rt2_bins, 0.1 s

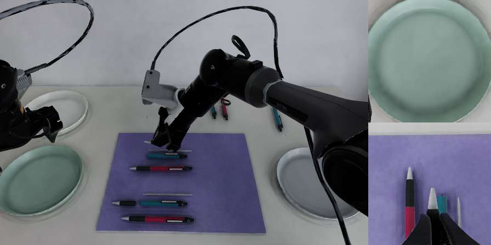R 393 70 84, -1 53 -85, 100 1 0, 10. L 317 309 130, 22 25 -94, 73 -68 -1, 93. Camera 15 2 512, 71 3 -70, 3 -100 -1

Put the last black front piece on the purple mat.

0 128 129 127 128 128 128 255 128 128 128 128 128 128 0
